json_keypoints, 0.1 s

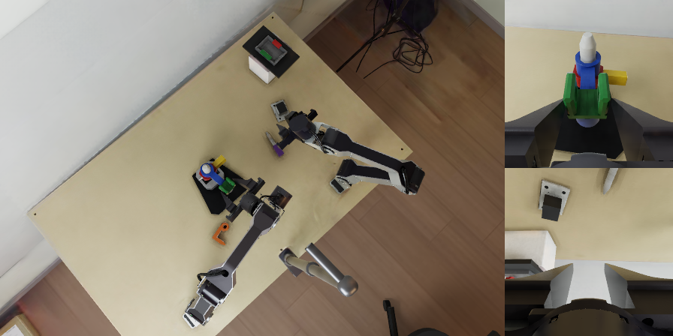R 282 -277 176, 71 4 -70, -6 100 -1, 36. L 236 0 161, 86 13 -49, 15 -99 -1, 56. Camera 44 72 1495, 14 -13 -98, -66 -75 0
{"right": {"points": [196.3, -281.8, 260.0, 283.7, -305.4, 176.3, 280.4, -249.4, 175.9]}, "left": {"points": [132.7, -16.3, 220.0, 241.6, -38.0, 160.6, 230.2, 37.3, 161.1]}}

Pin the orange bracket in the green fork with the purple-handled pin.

{"right": {"points": [182.2, -265.2, 228.1, 269.6, -293.2, 145.5, 268.7, -235.6, 145.1]}, "left": {"points": [124.3, -17.0, 227.6, 233.4, -39.4, 168.8, 221.9, 36.6, 168.7]}}
